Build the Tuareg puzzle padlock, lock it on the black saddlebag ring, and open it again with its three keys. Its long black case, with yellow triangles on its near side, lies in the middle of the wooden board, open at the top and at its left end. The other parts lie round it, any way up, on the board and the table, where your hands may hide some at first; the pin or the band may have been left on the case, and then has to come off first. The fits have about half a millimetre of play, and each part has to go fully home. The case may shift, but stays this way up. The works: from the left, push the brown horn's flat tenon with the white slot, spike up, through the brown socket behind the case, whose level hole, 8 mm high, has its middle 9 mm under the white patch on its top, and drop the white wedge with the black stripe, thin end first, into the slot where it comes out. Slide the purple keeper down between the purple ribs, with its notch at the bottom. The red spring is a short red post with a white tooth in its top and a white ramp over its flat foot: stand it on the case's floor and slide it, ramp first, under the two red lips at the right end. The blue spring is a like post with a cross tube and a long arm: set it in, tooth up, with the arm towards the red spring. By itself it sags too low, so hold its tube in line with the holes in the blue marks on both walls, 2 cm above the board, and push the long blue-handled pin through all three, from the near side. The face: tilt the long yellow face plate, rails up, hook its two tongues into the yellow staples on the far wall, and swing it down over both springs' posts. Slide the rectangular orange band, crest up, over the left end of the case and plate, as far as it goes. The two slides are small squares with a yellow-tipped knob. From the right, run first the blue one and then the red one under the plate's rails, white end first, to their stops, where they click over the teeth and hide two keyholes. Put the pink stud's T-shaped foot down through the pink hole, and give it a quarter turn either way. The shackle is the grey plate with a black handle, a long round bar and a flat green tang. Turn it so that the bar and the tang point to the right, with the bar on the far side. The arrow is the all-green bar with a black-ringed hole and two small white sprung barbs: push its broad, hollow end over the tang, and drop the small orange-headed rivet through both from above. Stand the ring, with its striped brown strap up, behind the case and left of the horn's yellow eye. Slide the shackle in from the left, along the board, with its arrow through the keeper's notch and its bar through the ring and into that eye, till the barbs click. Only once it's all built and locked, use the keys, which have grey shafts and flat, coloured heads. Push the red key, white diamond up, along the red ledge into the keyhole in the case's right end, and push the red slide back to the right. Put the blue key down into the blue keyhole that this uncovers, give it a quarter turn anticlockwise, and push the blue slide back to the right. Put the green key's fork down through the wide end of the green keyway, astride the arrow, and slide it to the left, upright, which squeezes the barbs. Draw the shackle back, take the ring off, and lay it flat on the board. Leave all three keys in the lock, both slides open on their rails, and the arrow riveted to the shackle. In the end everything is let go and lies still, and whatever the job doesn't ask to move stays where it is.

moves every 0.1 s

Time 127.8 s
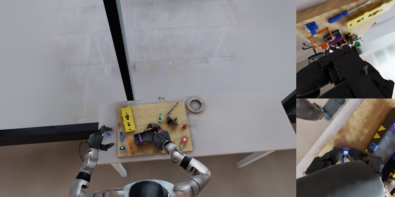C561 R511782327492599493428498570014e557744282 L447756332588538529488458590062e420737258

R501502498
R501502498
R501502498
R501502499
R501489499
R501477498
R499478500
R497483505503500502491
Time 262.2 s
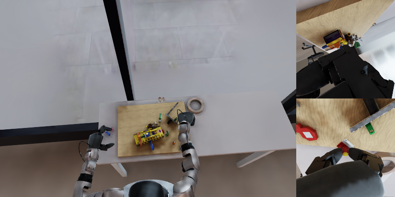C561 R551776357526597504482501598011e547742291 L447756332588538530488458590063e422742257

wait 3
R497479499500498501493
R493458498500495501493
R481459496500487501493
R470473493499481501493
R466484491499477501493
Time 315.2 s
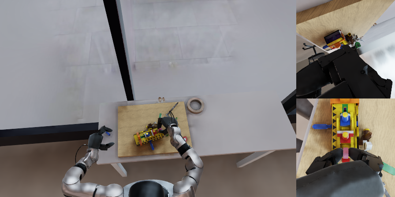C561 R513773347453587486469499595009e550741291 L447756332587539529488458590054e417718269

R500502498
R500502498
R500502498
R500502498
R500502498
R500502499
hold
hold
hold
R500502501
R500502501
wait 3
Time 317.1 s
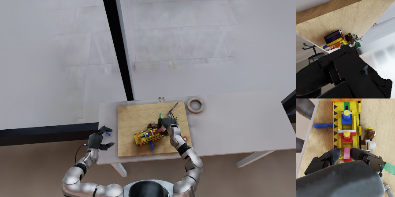C561 R513775346454587483469502595019e549741291 L447756332587539529488458590054e417718269

R499494505503500500507
R500494504503500500506
R500495504503500500505
R500496503502500500505
R500497502501500500505
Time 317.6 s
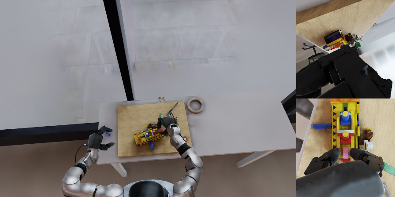C561 R513773347454587484469500595020e549741291 L447756332587539529488458590054e417718269

R500498501501500500505
R500499501500500500505
R500499500500500500505
R502492501500500501505
R504484501500500501505
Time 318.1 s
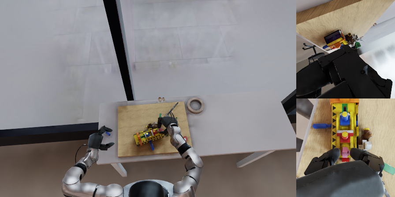C561 R514772347454588485469499595021e550740292 L447756332587539529488458590054e417718269

R505478501
R503476500
R501485500
R499493499
hold
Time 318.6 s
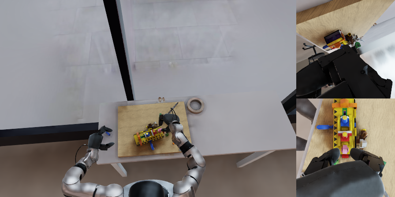C561 R515765348454587485468499595021e552737292 L447756332587539529488458590054e417718269

hold
hold
hold
R499499500501501493496
R498499499504501486500
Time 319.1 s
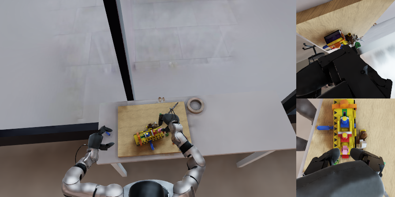C561 R515764348456589486469499595021e551737293 L447756332587539529488458590054e417718269

R498500499506500480500
R498502497506499479500
R498501498506500479500
R498501498506500479500
R499502498506500479500
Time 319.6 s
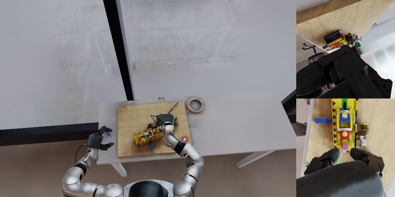C561 R513763347484599495468500595021e548734296 L447756332587539529488458590054e417718269

R500502498506500478500
R500502498507501478500
R500501498507501478500
R500501499507501478500
R501501499507501478500
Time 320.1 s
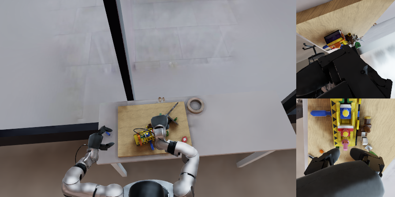C561 R511763346515599505467501594021e543730300 L447756332587539529488458590054e417718269

R503502500505501485500
R505502500503501492500
R503502501501501497500
R502501501
R502500502
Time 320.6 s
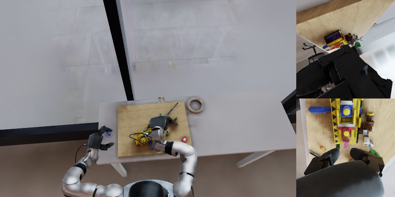C561 R512763346524597507468501595021e540730301 L447756332587539529488458590054e417718269

R502500501
hold
hold
hold
R501506501
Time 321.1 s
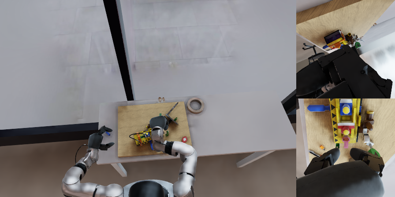C561 R512763346525597508468501595021e540730301 L447756332587539529488458590054e417718269

R501511502
R502515501
R502513501
R501511500
R500507500
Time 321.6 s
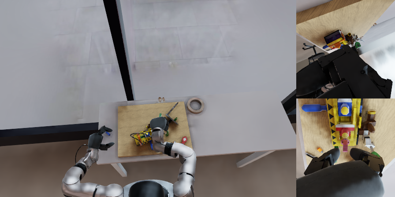C561 R513768347526596508468500595021e539733300 L447756332587539529488458590054e417718269

R500508499
R501509499
R501510499
R500508500500499501492
R500506499500499501492
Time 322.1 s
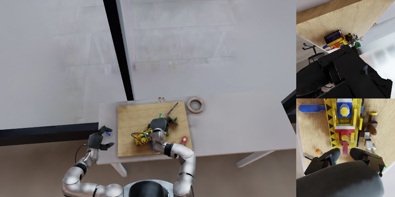C561 R513771347525596509468500595018e539735299 L447756332587539529488458590054e417718269

R500504499499500501483
R500503499499500501486
R500502499499500501494
R500502498499500501495
R500502498499500501495
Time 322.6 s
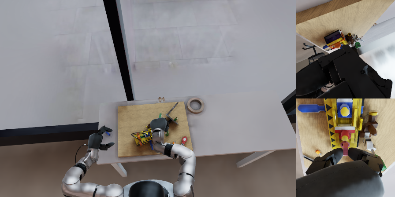C561 R513771347525596509468499595009e539735299 L447756332587539529488458590054e417718269

R500502498
R500502499
R500502499
R500502499
R500502499
R500502499
R500502499
R499501499499493500495
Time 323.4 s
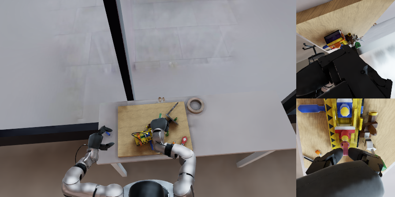C561 R513771347524597509467499594009e540735299 L447756332587539529488458590054e417718269

R499501499499486500495
R498501499499481500495
R497501499499480500495
R497501499499480500495
R498501499499480500495
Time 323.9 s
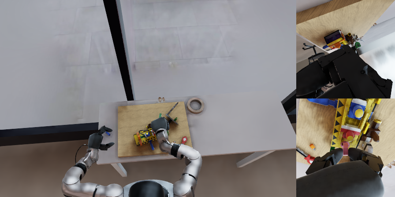C561 R513771347521596516443499582009e547734297 L447756332587539529488458590054e417718269

R498501499499480500495
R498501499499480500495
R498501499499487500495
R498501499499494500495
R499501499
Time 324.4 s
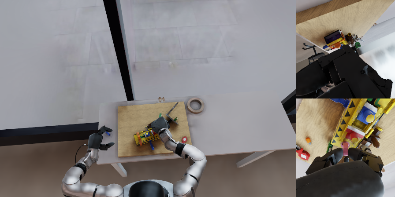C561 R513771347518596520428500569009e551731296 L447756332587539529488458590054e417718269

hold
hold
R499501499499493500495
R499501499499486500495
R498501499499481500495
R498501499499480499495
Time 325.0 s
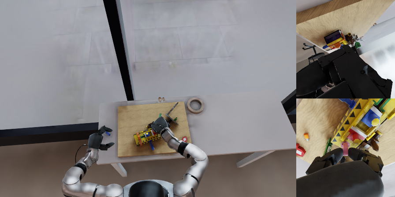C561 R513771347515596522418499557009e553730296 L447756332587539529488458590054e417718269

R499501499499480499495
R499501499499480499495
R499501499498480500495
R499501499498480500495
R500501499499487500495
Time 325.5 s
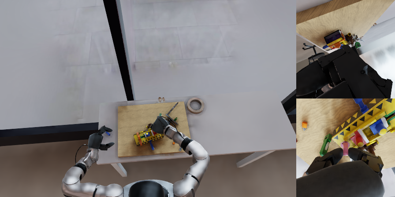C561 R512771348508596525405500531009e554726296 L447756332587539529488458590054e417718269

R500501498499494499495
hold
hold
hold
R500501499499492499495
R499501499499485499495
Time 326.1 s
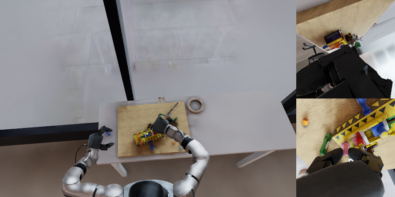C561 R512771347507596526403501523009e553725297 L447756332587539529488458590054e417718269

R499501499499481500495
R500501499500480500495
R500501499500480500495
R500501498499480500495
R500501499499480500495
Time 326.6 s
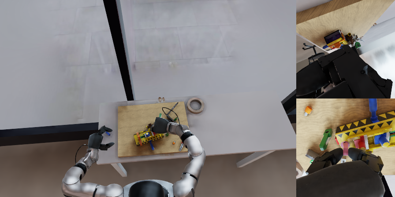C561 R512771347499596527400501493009e548723300 L447756332587539529488458590054e417718269

R501501499499480500495
R501501499499488500495
R501501498499495500495
R500501498
hold
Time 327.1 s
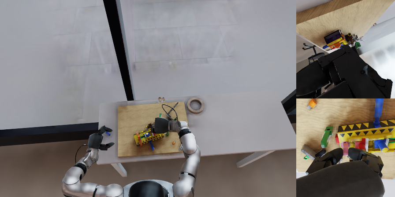C561 R512771347496596526402501480009e543722303 L447756332587539529488458590054e417718269

hold
R500500500499499500519
R500499501499499500519
R501499501500500500513
R501496505503501501509
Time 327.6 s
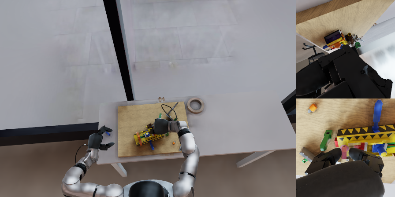C561 R512772346496597523403501478016e542722303 L447756332587539529488458590054e417718269

R500495505503501501507
R500496506503502501506
R501496506503502500506
R500496505502501501505
R499496503501501501505
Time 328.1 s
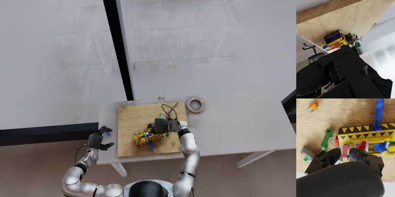C561 R512772346496597524402502478018e542722303 L447756332587539529488458590054e417718269

R499497502501500501505
R499497501501500501505
R499498501501500500505
R499499501500500500505
R500500500500500500505
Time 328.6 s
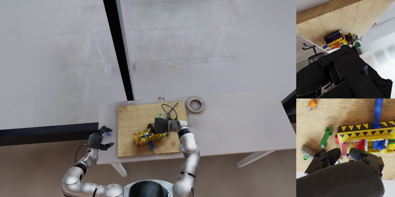C561 R512771347495597525402501479018e542722303 L447756332587539529488458590054e417718269

R500500500500500500505
R500500499500500500505
R500492499
R501484498
R500478497
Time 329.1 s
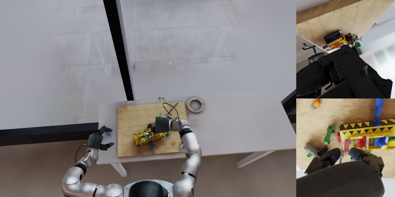C561 R513767347496597526402502480018e544720302 L447756332587539529488458590055e417718269

R498477496
R497485496
R497493497
R498498499
hold
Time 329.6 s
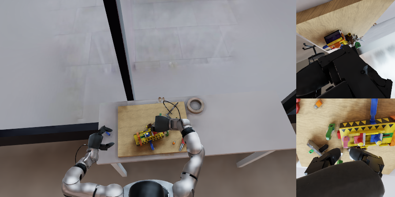C561 R512763346496597525402501479018e547717302 L447756332587539529488458590055e417718270

hold
hold
R503498498497505505540 L491505504496498505471
R508497496494511510540 L482510508491496510471
R510498494492515513532 L475514511487495514480
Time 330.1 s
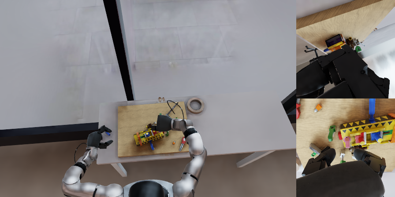C561 R515762345492597522401494487042e550717300 L444758333584547528490463592035e417718270

R509498494492516514520 L473516512485494515491
R508497494492516515513 L472517511485494515500
R508497494492516515510 L473517511485494515500
R508497494492516515507 L472517511486494515500
R508497494492516515506 L472517511486494516500
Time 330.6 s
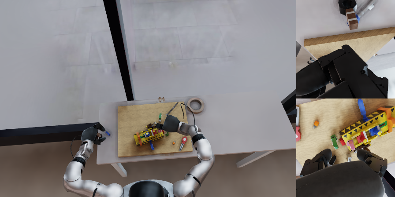C561 R520761343476596514404474514053e558720294 L433764338570568521489481598030e419717274

R508496494493516515505 L471517510486495516500
R508496495493516515505 L471515511486495516500
R509496495492516515505 L470515511486494516500
R509497495492516515505 L470515511486494517500
R510497494492516515505 L477509506491496512500
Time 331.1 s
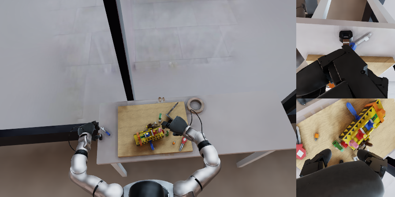C561 R525760340459591511418458540054e564721288 L423771343553584509485499599030e423720282

R510497494492516515500 L485503502496497507500
R510497494492516515500 L492500499499499503500
R510497494492517515500 L496499500
R510497494492517515500 L497499500
R510497495493517514500 L497499500
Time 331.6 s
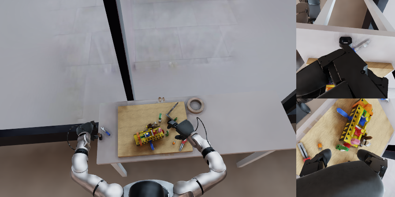C561 R530759338443582512442450564054e569721282 L421772343550586508484501599030e423720283

R511497495493516514500 L498499501
R512498494492516514500
R512498494492517515500
R511498493492517515500
R507499495495511509500
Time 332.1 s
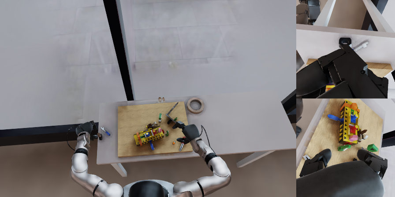C561 R534758336431570519470449581054e572720276 L420772343549587508484500599030e423720283

R507499496495510508500
R508500496495510508500
R509501495495511509500
R508501495495510508500
R508500495495510508500
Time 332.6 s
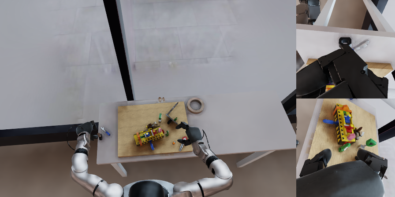C561 R537757335426563524488452587054e573719274 L421772343549587508484500599030e423720283

R509500494495511508500
R507501495496508506500
R504502497498504503500
R502502498
R502503498
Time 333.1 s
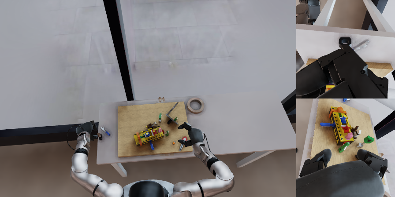C561 R539756334424558528499455589054e573718272 L421772343549587508484500599030e423720283

R502503497
R502503497
R501502498
hold
hold
L501506499499499500500
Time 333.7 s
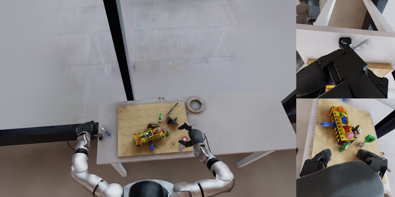C561 R539757333424559529499455589055e573718272 L421772343549587508484500599030e424720283

L503512499
L502511499
L499511498
L499511498
L501512498
